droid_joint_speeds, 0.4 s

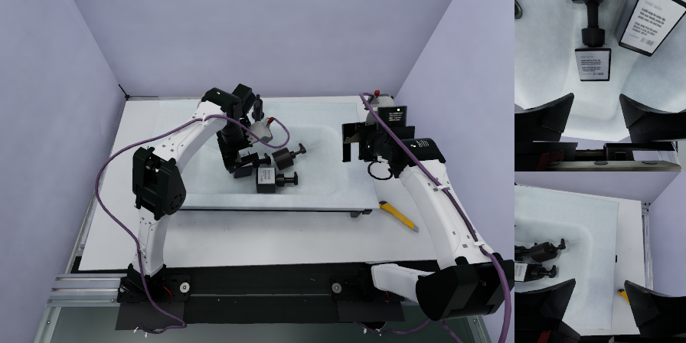R joints 6 73 71 -43 5 -2, 337 -289 224, 73 -3 -68, 6 -99 10, 95. L joints -32 125 121 -78 5 43, 374 95 128, 9 -15 -98, -96 -28 -4, 95. Camera -112 12 854, 51 0 -86, 0 -100 0

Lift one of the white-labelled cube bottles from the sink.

[0.00, 0.00, 0.00, 0.00, 0.00, 0.00, 0.00, -0.02, 0.09, -0.22, 0.24, -0.01, -0.02, 0.01]
